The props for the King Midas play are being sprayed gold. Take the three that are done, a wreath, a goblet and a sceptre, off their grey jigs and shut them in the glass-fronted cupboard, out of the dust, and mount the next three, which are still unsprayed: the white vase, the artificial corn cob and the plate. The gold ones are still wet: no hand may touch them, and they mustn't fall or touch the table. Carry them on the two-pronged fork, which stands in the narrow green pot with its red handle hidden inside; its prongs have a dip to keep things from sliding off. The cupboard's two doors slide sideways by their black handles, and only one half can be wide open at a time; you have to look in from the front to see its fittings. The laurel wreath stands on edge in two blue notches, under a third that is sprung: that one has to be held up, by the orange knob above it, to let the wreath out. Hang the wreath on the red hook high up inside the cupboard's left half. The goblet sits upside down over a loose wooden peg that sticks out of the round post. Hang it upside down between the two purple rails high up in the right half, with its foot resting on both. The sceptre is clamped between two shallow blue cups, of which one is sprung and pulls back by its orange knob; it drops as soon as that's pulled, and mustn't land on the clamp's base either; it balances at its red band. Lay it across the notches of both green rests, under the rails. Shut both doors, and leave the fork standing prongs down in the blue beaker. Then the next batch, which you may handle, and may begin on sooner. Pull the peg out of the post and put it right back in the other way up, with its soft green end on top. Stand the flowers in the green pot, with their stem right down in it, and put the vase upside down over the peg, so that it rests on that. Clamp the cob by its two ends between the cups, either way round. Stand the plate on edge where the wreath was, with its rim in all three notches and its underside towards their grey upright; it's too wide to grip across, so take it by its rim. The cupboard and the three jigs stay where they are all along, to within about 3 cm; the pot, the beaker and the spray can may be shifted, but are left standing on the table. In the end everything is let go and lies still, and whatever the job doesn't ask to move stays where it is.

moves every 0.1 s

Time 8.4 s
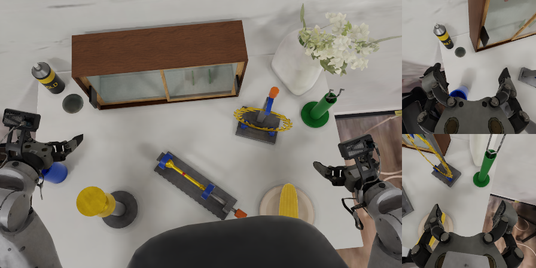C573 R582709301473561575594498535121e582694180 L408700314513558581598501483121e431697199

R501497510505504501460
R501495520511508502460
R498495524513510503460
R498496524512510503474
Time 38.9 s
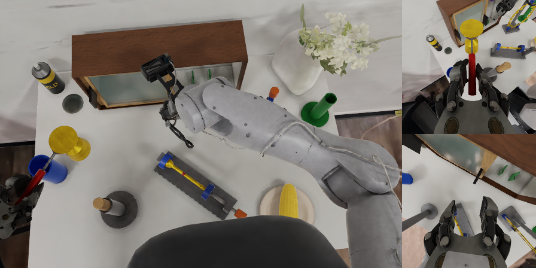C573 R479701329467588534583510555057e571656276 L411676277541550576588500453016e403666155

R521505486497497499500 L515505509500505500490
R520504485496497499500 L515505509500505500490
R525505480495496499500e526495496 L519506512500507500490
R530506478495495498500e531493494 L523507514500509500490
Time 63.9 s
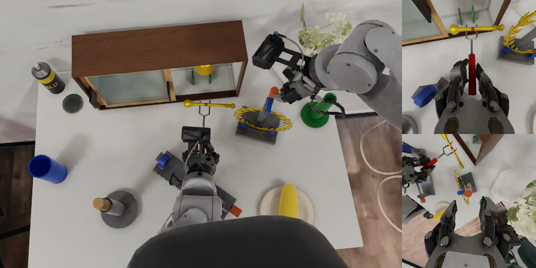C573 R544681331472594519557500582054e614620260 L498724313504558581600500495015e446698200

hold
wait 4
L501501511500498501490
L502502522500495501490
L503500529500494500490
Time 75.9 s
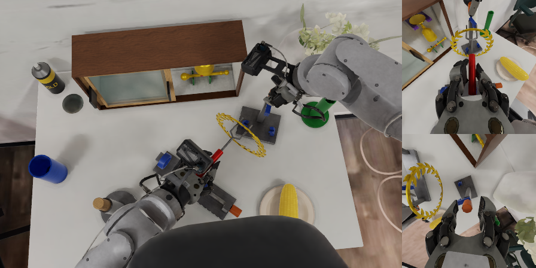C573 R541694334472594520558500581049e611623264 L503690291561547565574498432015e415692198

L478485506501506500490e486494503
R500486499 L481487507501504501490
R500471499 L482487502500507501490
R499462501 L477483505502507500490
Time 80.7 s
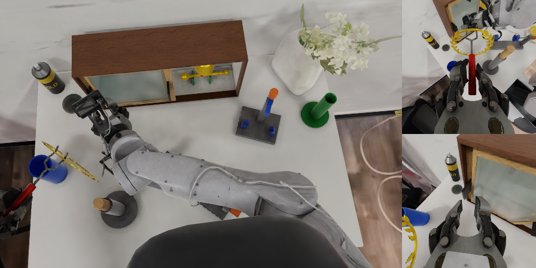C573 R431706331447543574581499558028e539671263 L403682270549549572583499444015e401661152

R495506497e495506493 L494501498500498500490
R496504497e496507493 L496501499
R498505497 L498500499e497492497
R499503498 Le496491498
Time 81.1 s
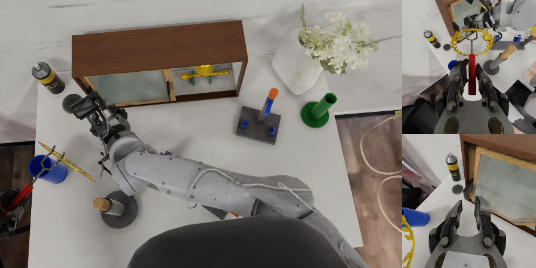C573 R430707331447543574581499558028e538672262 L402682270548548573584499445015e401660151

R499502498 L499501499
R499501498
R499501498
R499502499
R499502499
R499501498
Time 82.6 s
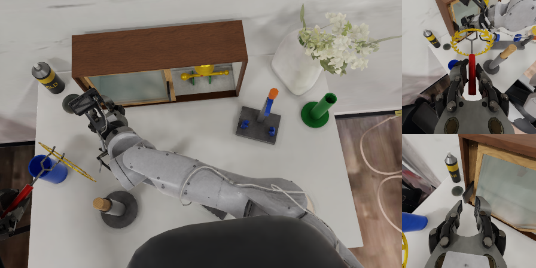C573 R427709334446542573581500559028e534672260 L402682270548549573584500445015e400658151

R488510510
R489509511
R508506508498502500500
R527502504497504500500
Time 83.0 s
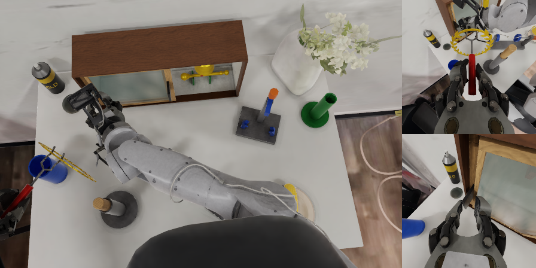C573 R426712338447543573581501558028e530670259 L402682270548549573584499445015e400658151

R527502504498504500500
R531504506499504499500
R536504505499505498500
R530504505499504499500
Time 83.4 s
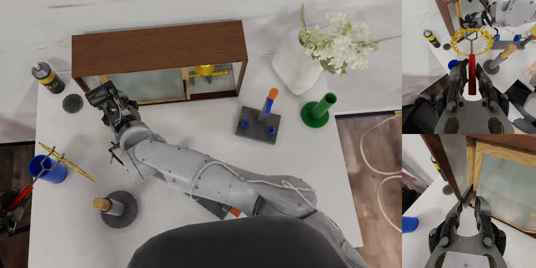C573 R436712339451544575584501554028e539673262 L402682270548549573584499445015e400658151

R530504505499504499500
R535504504498505499500
R529504504498504499500
R530504505498505499500
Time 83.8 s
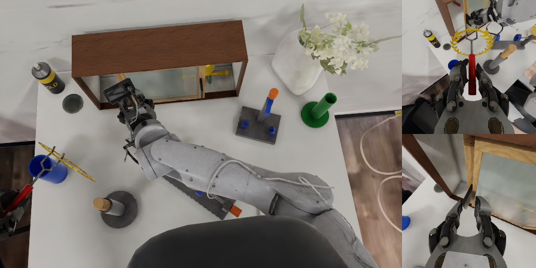C573 R448712341456546577587501549028e549675263 L402682270548549573584499445015e400658151

R535503505498506499500e523512495
R529503504499504499500e518512494
R531503504498505500500
R535503504498505499500
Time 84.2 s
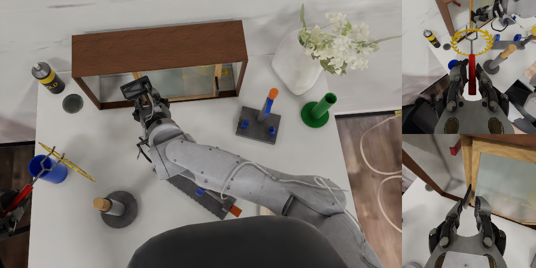C573 R460712342461548579590501544028e557679262 L402682270548549573584499445015e400658151

R529503504498504499500
R531503505498505499500e517509493
R533502504498505499500e517511490
R528503503498504500500
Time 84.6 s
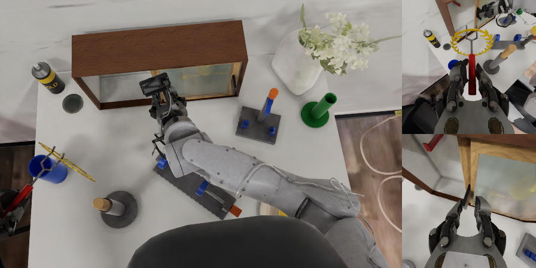C573 R471712344466550580592501539028e564681261 L402682270548549573584499445015e400658151

R515498493
R506492482
R503488478e505508491
R499488475e502511489
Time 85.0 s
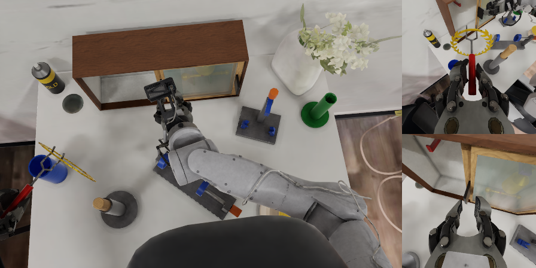C573 R474709339468550581593500537028e567682259 L402682270548549573584500445015e400658151

R498495483
R498499492
R501502499
R501502499
R501502499
R501502500
hold
hold
R501502499
R501502499
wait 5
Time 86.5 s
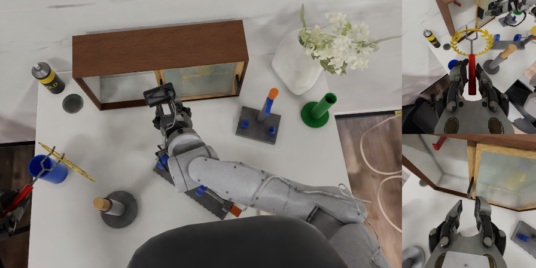C573 R473707335467550580593501537028e567684258 L402682270548549573584500445015e400658151

hold
R512500501500500500472 L509503510498498501490
R525500502500500500472 L519507520497496501490
R533501504500501500483 L529507524497496502490
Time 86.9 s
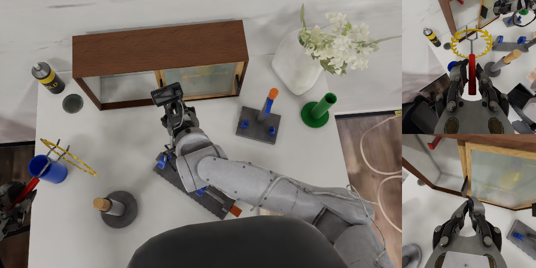C573 R479707335467550580593501538000e572684256 L405684275543552574587499450015e398659153

R533501503e520512481 L528507524497496502490
R520501502e508514481 L529506524497496501490e485499516
R509504499 L528507524497496501490e482498519
R500502498 L530507523497496502490
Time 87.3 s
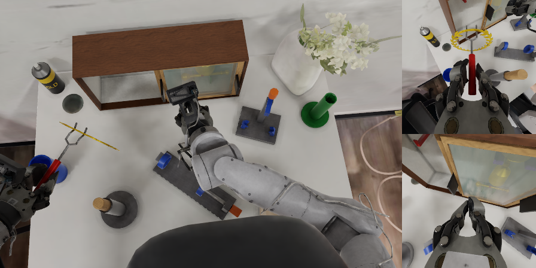C573 R486708336468550580593501537000e576688251 L415687285535556575591499458015e393659160

L529507523497495502490
Re493508491 L531505523497495501490
Re491509489 L531505523497494501490
R498501499 L531504522498493501490
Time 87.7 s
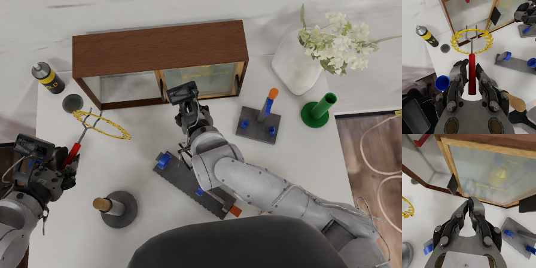C573 R486707336468550580593501537000e575690249 L425690295525560576595499470015e386659172

L531503522499493501490
L530502520499493501490
Re494506493 L526501516499494501490
Re493507491 L523499513500496501490
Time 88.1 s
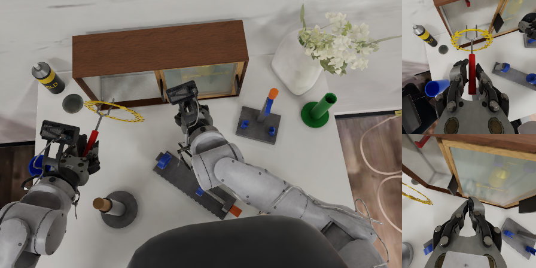C573 R486707336468550580593500537000e574691248 L434692303515562577598500481015e381660187

R499502498 L514498508
L512498507500498499490
L510500507499496500490
L511500508500497500490
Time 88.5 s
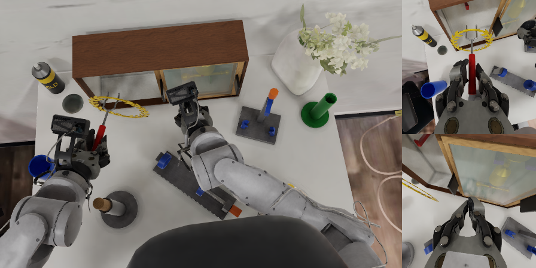C573 R486708336468550580593501537000e573692246 L437691305512562578599500485015e382664193

Re494505494 L510499507
Re493505492 L507500505500498500490
L506500504
L507500503500499499490
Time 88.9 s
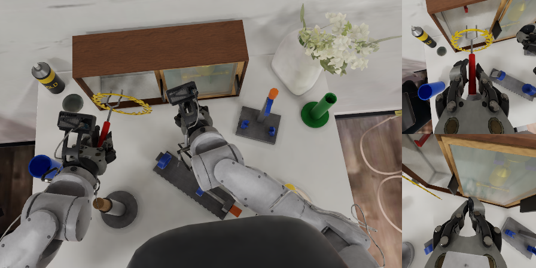C573 R486708336468550580593501537000e571693244 L440692308509562578599500488015e384667198

L506500504500498499490
L505500504
L504500503500499500490
Re496503496 L502500501
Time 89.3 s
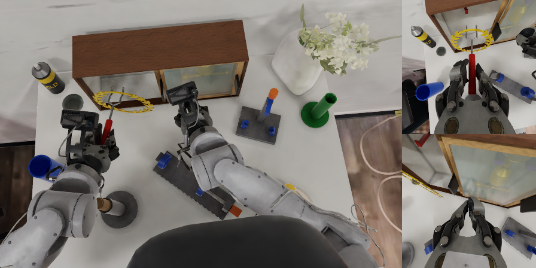C573 R486707336468550580593501537000e571693244 L441692309507562578600500491015e386669200

Re496503496 L502500500
hold
hold
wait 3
L501499506
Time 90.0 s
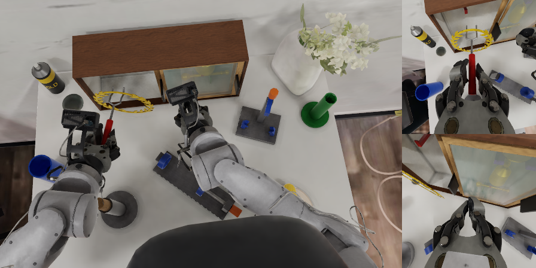C573 R486708336468550580593501537000e570694243 L442692309507562578600500491015e386669201

L501499512501498500490
L501499516
L501500517501498500490
L500499519
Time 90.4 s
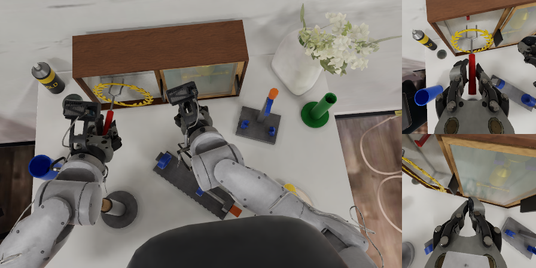C573 R486708336468550580593501537000e570694243 L442691315505561579600500493015e388672205

L500500519
L500500520500499500490
L499500520
L500499520500499500490
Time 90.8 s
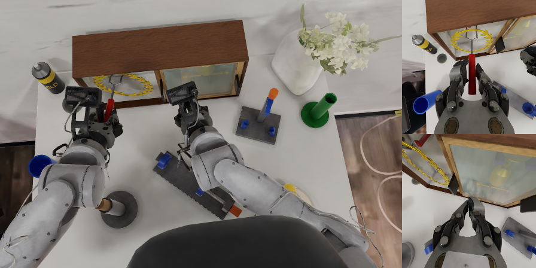C573 R486708336468550580593501537000e570694243 L442692322504561579600500495015e391674212

L499499520500498500490
L500499520
L500500520
L499500520501499500490
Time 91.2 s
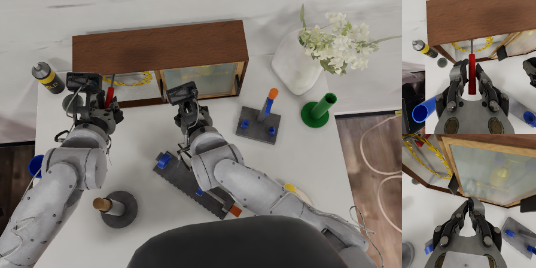C573 R486708336468550580593501537000e570694243 L441692330503561579600500497015e395675218

L499500520501498500490
L500504512
L501509504
L501512500
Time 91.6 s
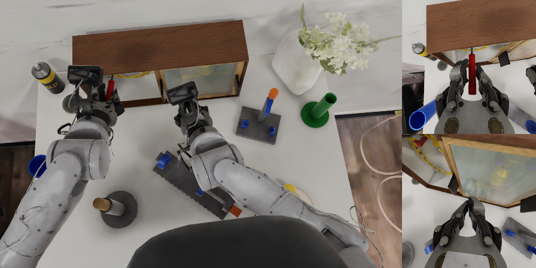C573 R486708336468550580593501537000e570694243 L441693335501560580600500499015e397677221

L501514499
L500512499
L500511499
L500509500
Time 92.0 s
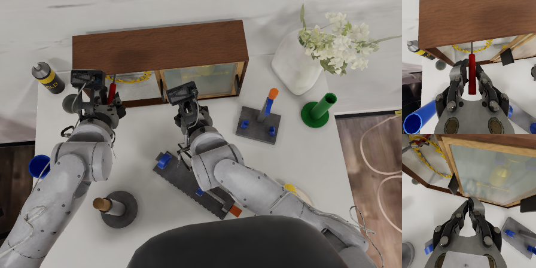C573 R486708336468550580593501537000e570694243 L441697335501560580600500499015e398678219

L501509500
L501508499
L500509499
L500507500
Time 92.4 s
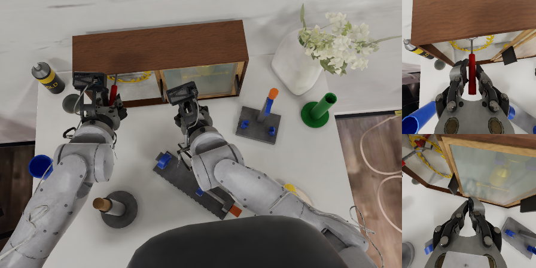C573 R486708336468550580593501537000e570694243 L441700335501560580600500499015e399679219

L500505500
hold
hold
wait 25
R493494499502495500500 L501500492
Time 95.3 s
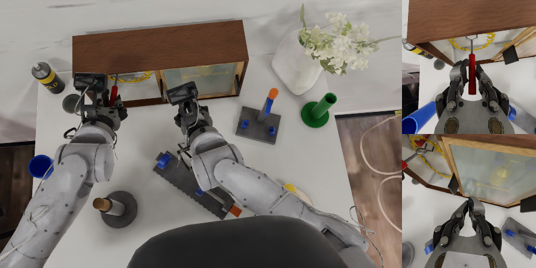C573 R485707335466550580592501538000e570694243 L441701335502560580600500498015e398679218

R485489497504490500500 L502500484
R491490499504494500500 L499499478500502500490
R498497500 L497498476499504500490
L492497472500509501490
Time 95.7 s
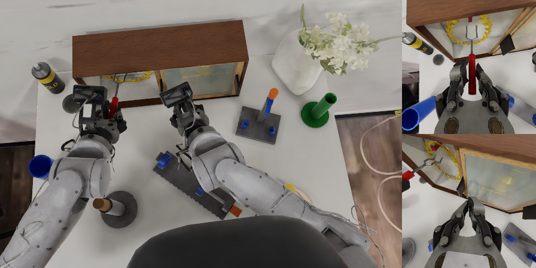C573 R482705335461547579590500545000e571693244 L442701327504561579600499495015e396678212

L490496469500513501490
L484496466499515501490
L483495466499516501490
L481495477495514505490
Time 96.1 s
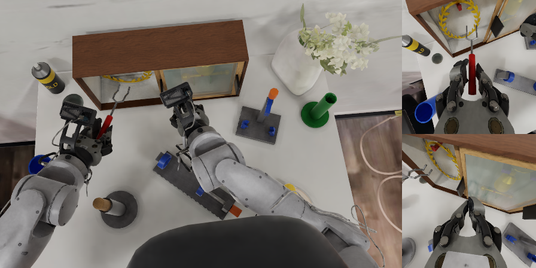C573 R482705335461547579590500545000e571693244 L438699313523562575595500470015e384667198

L482496486491511509490
L484491496489509511490
L485490500489509512490
L487489503489509512490
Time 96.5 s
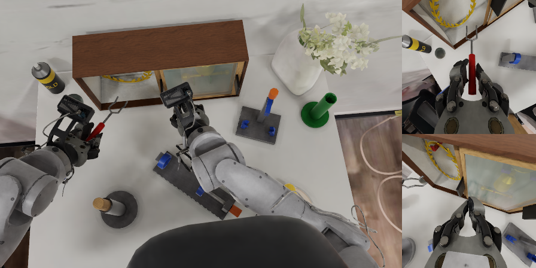C573 R482705335461547579590499544000e571693244 L433698310523576561590507457015e380660202

L487491502489508512490
L488490502489508511490
L488490501488509511490
L487489501488509511490e500483531
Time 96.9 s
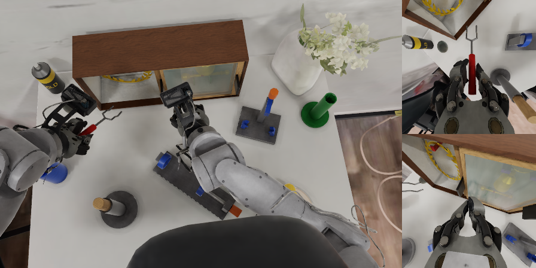C573 R482705335461547579590499544000e571693244 L427696309516589543582512444015e381658213

L486489501489508511490e499479529
L480489498489508513490
L479489496488509512490
L474487493488508513490
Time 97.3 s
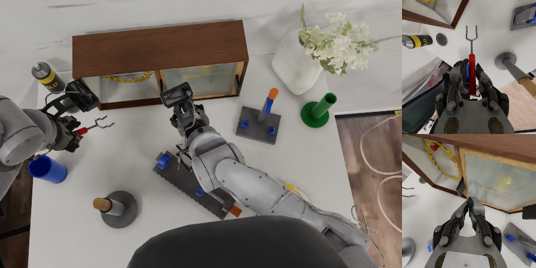C573 R482705335461547579590499544000e571693244 L421693306505597523570513430015e379644224

L469486492488507514490
L467485490488508513490
L465484489488507513490
L463484487489506514490
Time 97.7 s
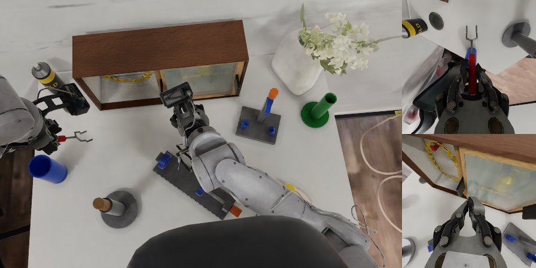C573 R482705335461547579590499544000e571693244 L411689302492599506560510421016e378624229

L464483487489507514490
L476488492493504508490
L477489493494504508490
L477491489492505508490e510471502
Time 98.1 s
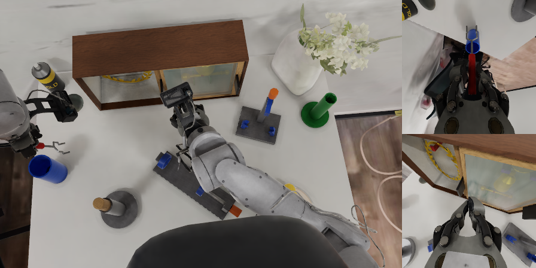C573 R482705335461547579590499544000e571693244 L399685297477597494551506414016e382608230

L477489490493504508490
L485492495496502505490
L489494495497502504490
L489495494496502504490e508484501
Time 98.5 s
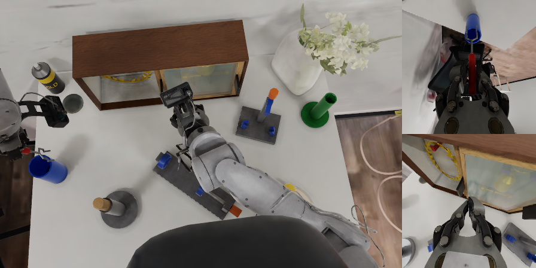C573 R482705335461547579590499544000e571693244 L393682294470595488547504412016e384602231

L489495495496502504490e508484502
L489495496497502504490
L492496497498501503490
L494497497498501502490e508487501
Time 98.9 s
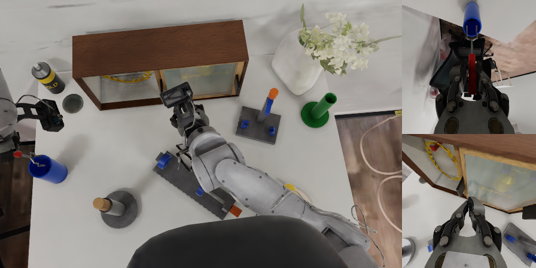C573 R482705335461547579590499544000e571693244 L390681292466593485544502410016e387598231

L495497498498501502490e510483502
L493495498498501503490
L493496498
L494497497499501502490
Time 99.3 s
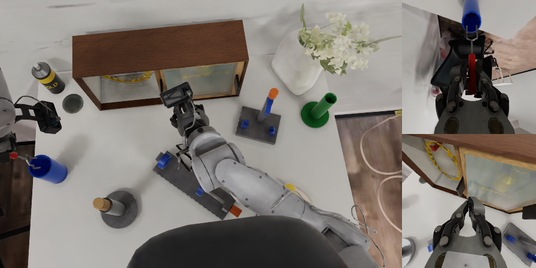C573 R482705335461547579590499544000e571693244 L388680291464592483543500410016e389594232

L496498498e508488501
Le509488502
L499498500
hold
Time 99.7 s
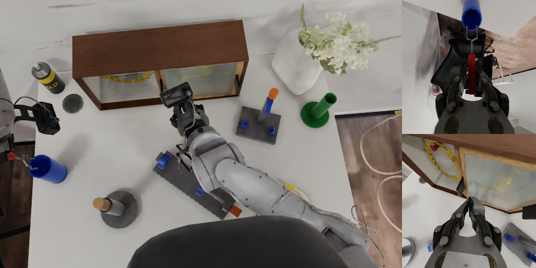C573 R482705335461547579590499544000e571693244 L387680291462591483542501409016e391591232

hold
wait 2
R495506510 L500512500
R489513520 L501525500
R482515521499499501500 L501532499
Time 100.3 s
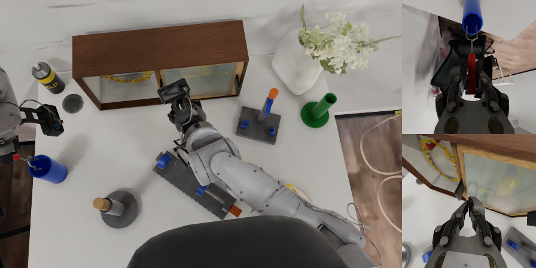C573 R479708340461547579589499545000e568693245 L387686291462591483542501409016e391593235

R479512518 L501532499e507504513
R471505508500496501500 L501531499e509503514
R463500500501494501500 L498528499
R472498497501495501500 L499519499
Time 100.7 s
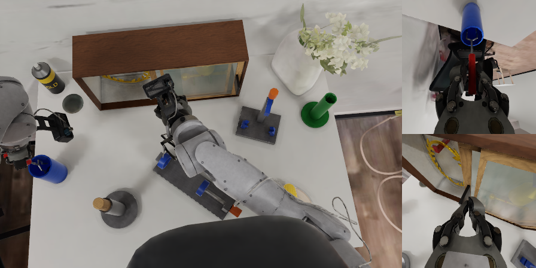C573 R469711343457546578587499549000e560691248 L388697291463591483542500409016e393596239

R471498495500495502500 L499518499
R466499495500494502500 L500522501
R471498495500495501500 L500518500
R471498495501495501500 L500514500
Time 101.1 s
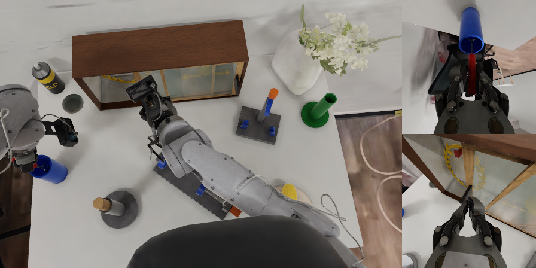C573 R460711342452545575584500554000e554690249 L388704291463591483542500409016e394599242

R466499496501494501500 L500513501
R471499495500495501500 L500511500
R471498495500495501500e480495499 L500508501
R466498495501494501500e476493500 L500508502
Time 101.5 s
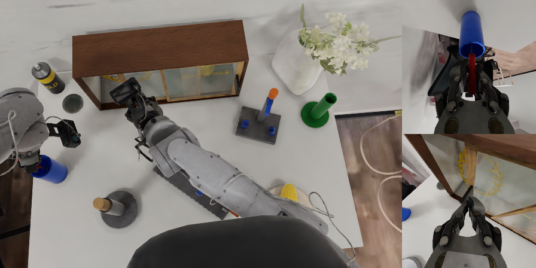C573 R447711340446544572580500560000e547687250 L388709291463591483542500409016e394601244

R472498495500496501500 L500506501
R474498496501496501500 L499503500500499500530
R472498496501495501500 L499500501501499500530
R472499494500495501500 L500500501501500500525
